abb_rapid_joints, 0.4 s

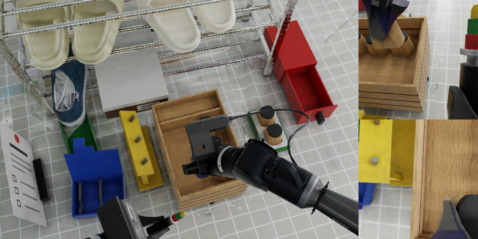R joints 44 90 -77 -7 54 42, 298 -38 200, 42 24 -88, 13 -97 -20, 38. L joints -16 55 -39 -61 58 94, 174 84 231, 25 -82 -51, -97 -20 -15, 16. Camera 19 79 997, 43 -10 -90, -22 -98 0
T_ROB_R: MoveAbsJ [43.5,89.6,-76.7,-6.9,53.9,42.1], vmax, fine, tool0;
T_ROB_R: g_MoveTo 37.8;
T_ROB_L: MoveAbsJ [-16.1,54.6,-38.7,-61.3,57.8,94.3], vmax, fine, tool0;
T_ROB_L: g_MoveTo 15.9;

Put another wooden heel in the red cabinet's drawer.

T_ROB_R: MoveAbsJ [30.1,80.3,-67.4,24.6,46.9,20.0], vmax, fine, tool0;
T_ROB_R: g_MoveTo 0.0;
T_ROB_L: g_MoveTo 0.0;
